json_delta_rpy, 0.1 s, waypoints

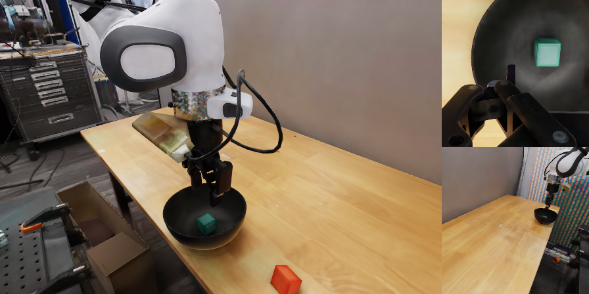R 468 -118 107, -3 1 -100, -8 100 1, 62. Camera 274 -529 443, 44 77 -46, 85 -52 -6

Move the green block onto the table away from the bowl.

{"arm": {"position": {"x": 1.0, "y": 11.7, "z": -3.4}, "rotation": {"roll": -0.5, "pitch": -1.4, "yaw": -0.4}, "grip": 0.71}}
